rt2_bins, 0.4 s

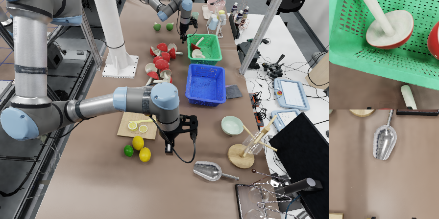R 434 -835 332, 10 -6 -99, -1 -100 5, 52. L 494 222 124, -3 9 -100, 25 -96 -9, 52. Camera 420 -1130 1011, -3 57 -82, 100 6 1

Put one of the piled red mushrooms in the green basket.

0 128 128 128 128 128 128 105 127 125 127 127 128 126 105
